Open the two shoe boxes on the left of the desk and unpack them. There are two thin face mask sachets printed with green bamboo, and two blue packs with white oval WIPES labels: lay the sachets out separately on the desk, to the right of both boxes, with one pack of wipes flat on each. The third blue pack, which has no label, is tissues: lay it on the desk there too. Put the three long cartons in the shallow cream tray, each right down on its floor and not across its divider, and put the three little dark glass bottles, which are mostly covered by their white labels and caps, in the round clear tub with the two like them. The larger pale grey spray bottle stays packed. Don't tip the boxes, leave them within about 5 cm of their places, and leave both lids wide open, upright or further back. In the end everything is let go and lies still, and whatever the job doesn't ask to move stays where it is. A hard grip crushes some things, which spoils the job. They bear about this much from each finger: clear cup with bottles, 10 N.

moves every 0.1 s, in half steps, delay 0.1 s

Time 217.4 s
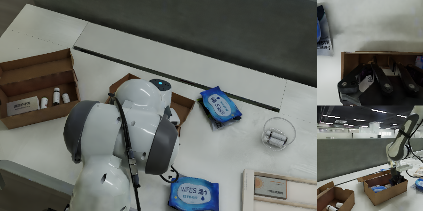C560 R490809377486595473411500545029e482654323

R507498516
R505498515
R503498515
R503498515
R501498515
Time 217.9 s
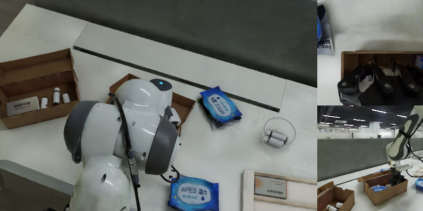C560 R490809377487595473411500545029e482655323

R501498513
R498498508
R497498503
R496498501
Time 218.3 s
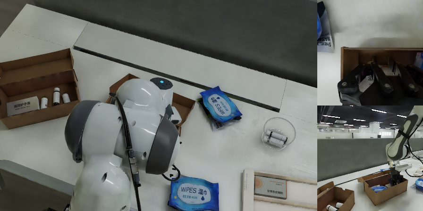C560 R491809379487596474411500545029e483655324

R496498501
R496498499
R496498499
R496498499
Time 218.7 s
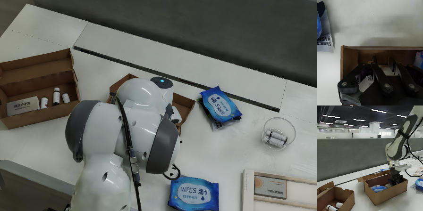C560 R491809379486595473411500545029e483655324

R496498499
R496498499
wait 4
R498486498
R498474498
R499462496
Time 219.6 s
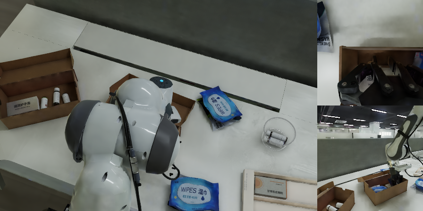C560 R490809379486595473410500545029e482655323

R499452496
R500444498
R500438500
R505430507
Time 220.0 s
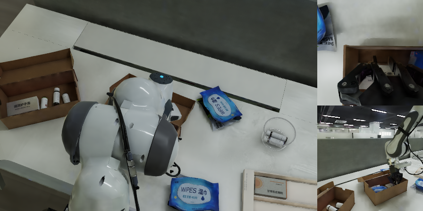C560 R491803380487595472410500544029e482652321

R507424514
R511420523
R512418527
R509434525502512500500
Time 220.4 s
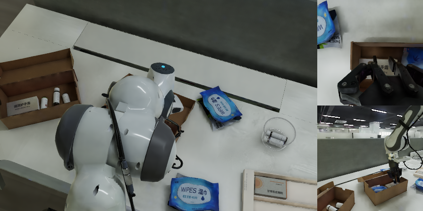C560 R493793383487595472410501544029e480649317

R504450519502520498500
R497470512503534497500
R492482508503542495500
R491488504504548493500
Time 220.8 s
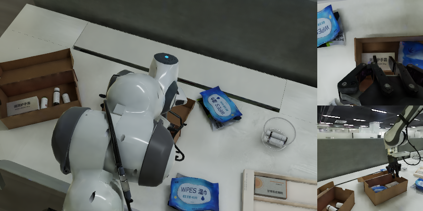C560 R494788386487596474415502553029e480647315

R491488504506552491500
R493490505506552491500
R491490502508552490500
R490490500508552490500
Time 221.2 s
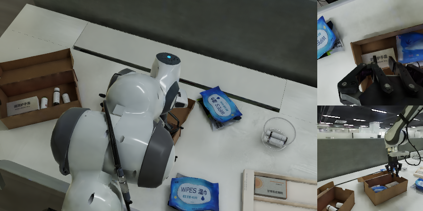C560 R495787387485596478429505570029e479646314

R488490497509554488500
R488490497509554488500
R488490497507554489500
R488490497508552490500
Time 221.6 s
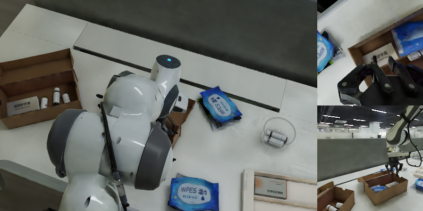C560 R495786388486597482447508585029e478645313

R490490498508552490500
R490490498509552488500
R490490498509554488500
R490488498508554490500
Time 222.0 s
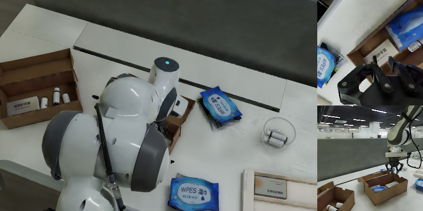C560 R495786389488598487468509595029e476643311

R490488498508554490500
R490488498508552490500
R490490498508552490500
R490490498508552490500
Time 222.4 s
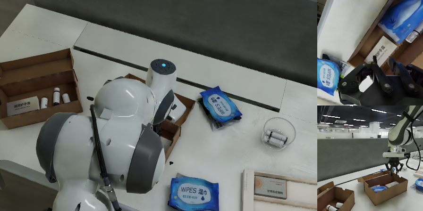C560 R495785389491599491491508599029e475642310

R491490496508552490500
R493490496508552490500
R495488497508552490500
R495488497509552488500
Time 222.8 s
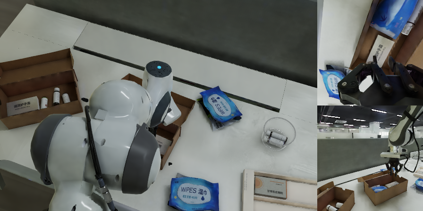C560 R495785390494600495515506599029e473642310

R495488497507552487500
R497488495507552487500
R497488495507550487500
R497490493507536489500
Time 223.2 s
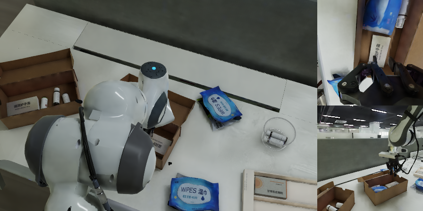C560 R494785391497600496536504593029e471641309

R497490493508522494500
R497492493507514495500
R500492492507510495500
R500492492505508495500
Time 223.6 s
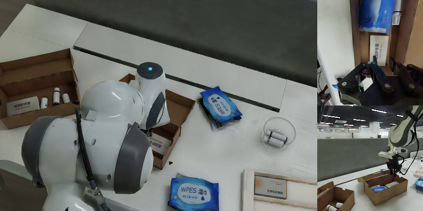C560 R495785391499600498545503589029e470641309

R497492493505506497500
R495492493505504497500
R495492495
R499496496
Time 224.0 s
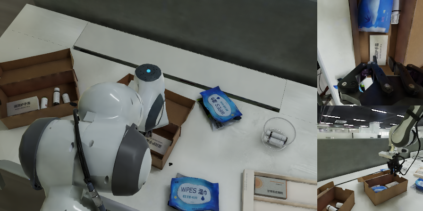C560 R494784390501600500548500588029e469640308

hold
hold
R503502503
R502502502
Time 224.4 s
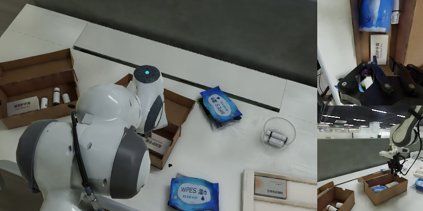C560 R494783389501600500548499588029e469639307

R501502504
R501502504
R501502504
R501502504
R501502504
R501502504
R501502504
R501502504
R501502504
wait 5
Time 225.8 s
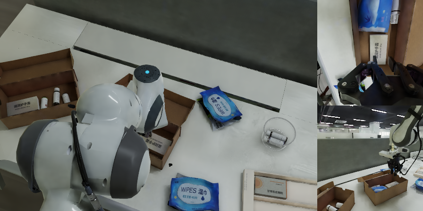C560 R494783390501600500548499588029e469639307

hold
hold
hold
hold
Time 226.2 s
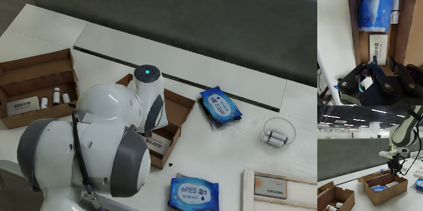C560 R494783390501600500548499588029e469640307

hold
R502522498500498502522
R504542499498498502522
R508562500500496502519
R511574505500496502510
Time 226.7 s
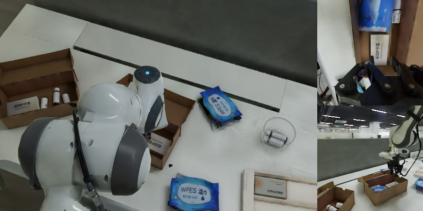C560 R495787389501600499548500588050e469641310

R513576507
R510570508502496502500
R508550510
R504542509503496503500
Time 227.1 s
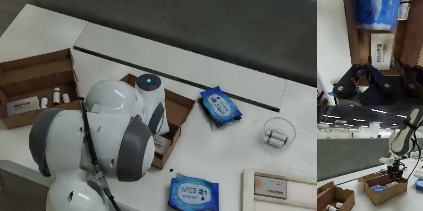C560 R496797389502600497546501589052e471646316

R502532509505498503500
R500528508505498503500
R501520506
R501518506
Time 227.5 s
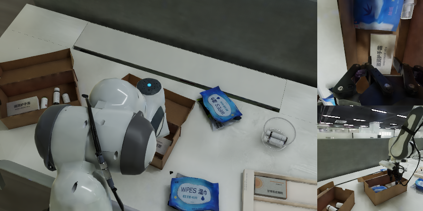C560 R496802389502600498546501589052e471649320

R503518507
R503518505
R503520505
R501520504
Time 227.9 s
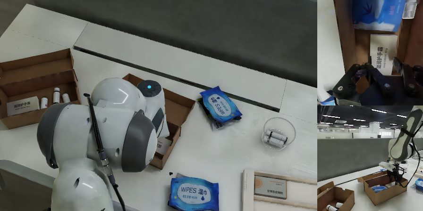C560 R496804389502600498545501589052e472650322

R501516504
R501510504
R501504504
R503500505
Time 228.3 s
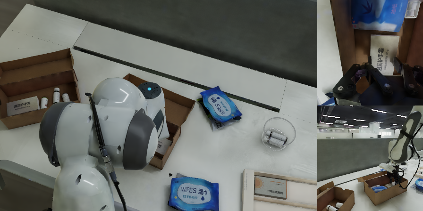C560 R496806389502600498545501589051e472651323

R501500504
hold
hold
hold
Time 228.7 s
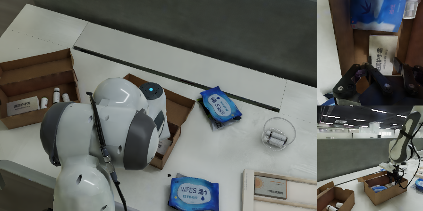C560 R496806390501600499545500589051e472652323

hold
hold
hold
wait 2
R500500498500500500523
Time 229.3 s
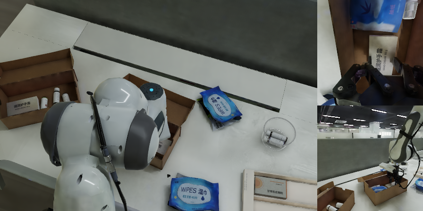C560 R496806390501600500545500589051e472652323

R500500498500500500523
R500500498500500500520
R500500498500500500511
hold
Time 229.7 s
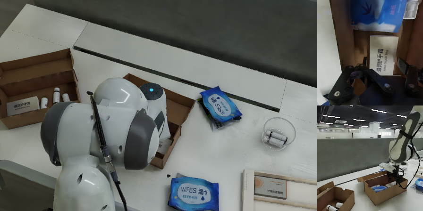C560 R496806390501600500545500589074e472652323

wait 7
R500506500
R500512500
R500516500
R500522500
R500526500
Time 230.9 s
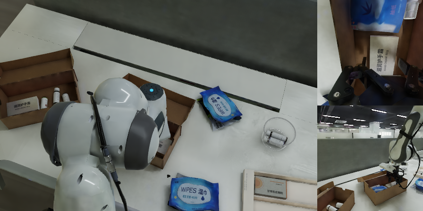C560 R496806390501600500545500589074e473652323

R500530500
R500530498
R500530498
R500528498
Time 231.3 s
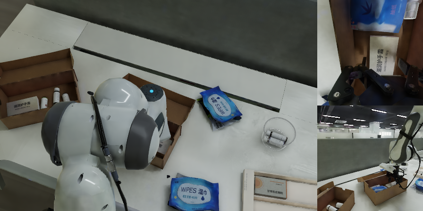C560 R496807390501600501545499590074e473652323

R500526498
R500526498
R498526498
R498524498
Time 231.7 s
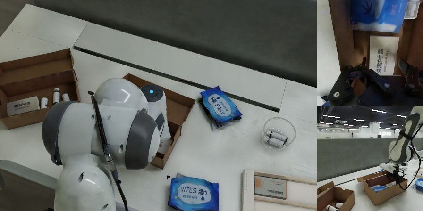C560 R496808390501600501544499590074e473652324

R498524498
R498524498
R498522498
R500516500496502501495
R502510502496502501495
R502512502
R501512506
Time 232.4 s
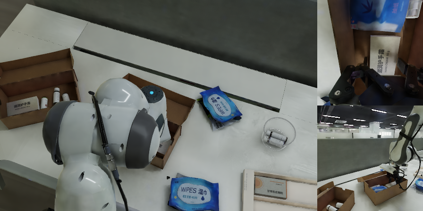C560 R497808390501600500545499589069e473653324

R501512506
R498516508
R498514508
R498512508
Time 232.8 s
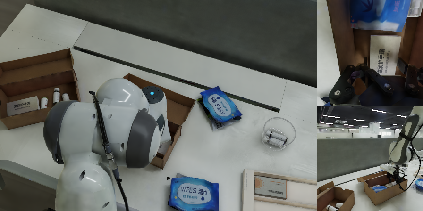C560 R497809389501600500545500589069e473653325

R498510508
R498508510
R498506510
R498502508
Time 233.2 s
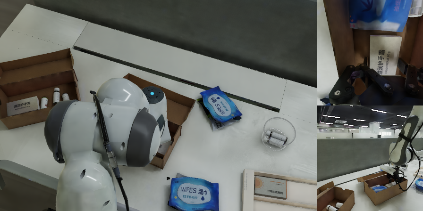C560 R497811390501600500545500589069e473654325

R499500504
hold
hold
hold
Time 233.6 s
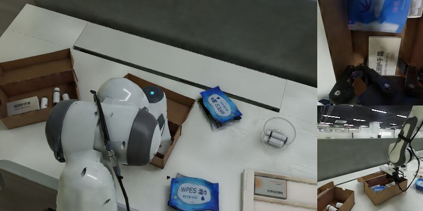C560 R497811391500600500545500589069e473655326

hold
hold
hold
hold
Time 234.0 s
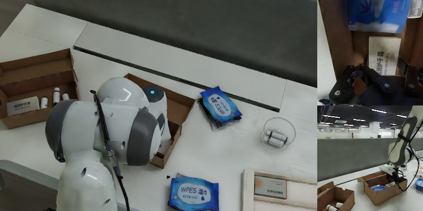C560 R497811391500600499545501589069e473655326

R500498500500500500460
R500498500500500500460
R500498498500500500460
R500498498500500500460
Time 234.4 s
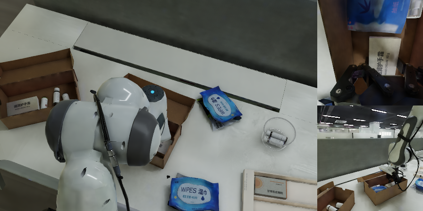C560 R497811391500600499545501589062e473655326

R500498498500500500460
R500498498500500500460
R500498498
R500498498
R500498498
R500498498
R500498498
R500498498
R500498498
R500500498
R500482498
R500464498
R498444498
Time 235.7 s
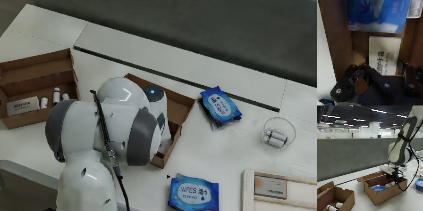C560 R497810391500600499545501589062e473654325

R498428498
R497418495
R496412491
R497412487
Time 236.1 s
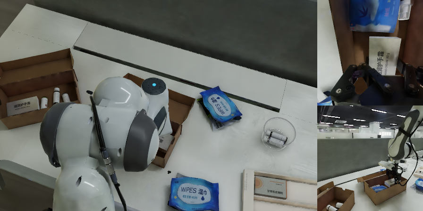C560 R497800392499600499546501589062e472649320

R498412483
R510418476501496496490
R522424468501494496490
R538440457499490496490
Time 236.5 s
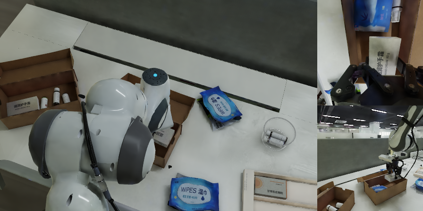C560 R498788392499600500546500589062e471643312

R550454452499486496490
R561470446499484496490
R568484445499482496490
R570490444499482496490
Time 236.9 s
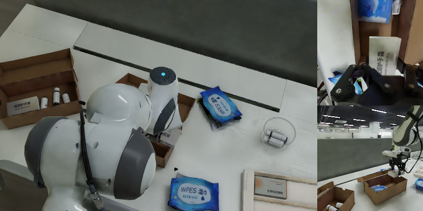C560 R506783386499600500542500591062e472640307

R570494446501482496490
R569494448501482496490
R569494450501482496490
R570494454501482496490
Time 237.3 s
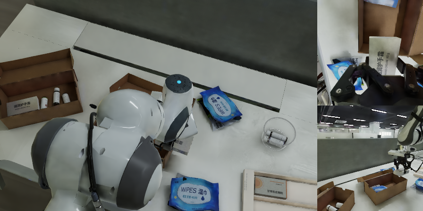C560 R516783379499600499537501593062e475639304

R570494454503482497490
R570494454503482497490
R568494454503482497490
R567494456503482497490
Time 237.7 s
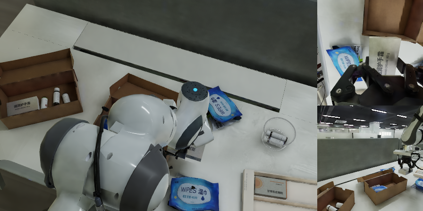C560 R525783374499600499532502595062e478639303

R567494456503482497490
R567496458503482497490
R567498458503484497490
R567500458503484497490
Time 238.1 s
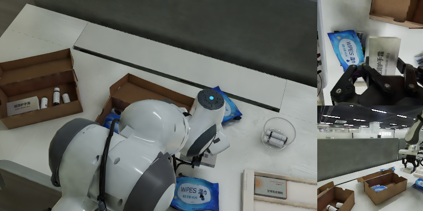C560 R536783366499600499525502597062e481639301

R569502458503484497490
R568506460503484497490
R570510462503486497490
R571514465503490497490
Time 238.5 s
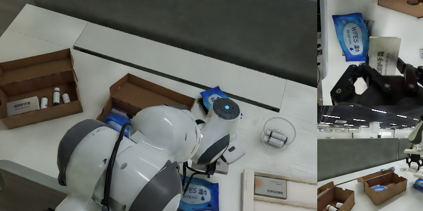C560 R545783359499600499519502598062e484639299

R575518468503494497490
R578522470503494497490
R582526471503496497490
R584530472503496497490
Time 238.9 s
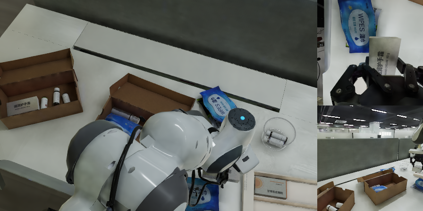C560 R553784352499600499518501598062e487640299

R584532472503496497490
R584532472501496494490
R584532472501494494490
R584534474501494494490
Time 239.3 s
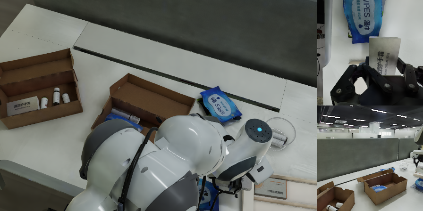C560 R563787346499600499518501598062e492642300

R584534472501496494490
R586534472501496496490
R587534470501496496490
R587534470501496496490
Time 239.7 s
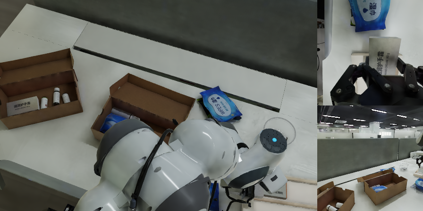C560 R572789341499600500518501598062e498645301

R585534470501496496490
R583534469
R581534469
R580534471
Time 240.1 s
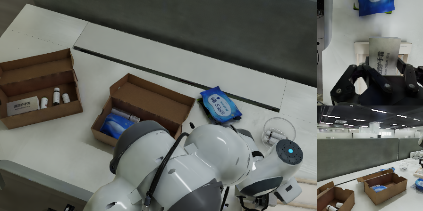C560 R582792335500600500518500598062e503649301

R580536471
R576534472
R567532476
R557528482
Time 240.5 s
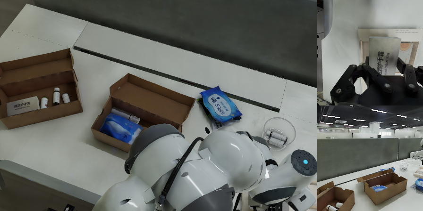C560 R592795329501600500518500598062e509652301

R543524493
R535522498
R533520499
R531518497
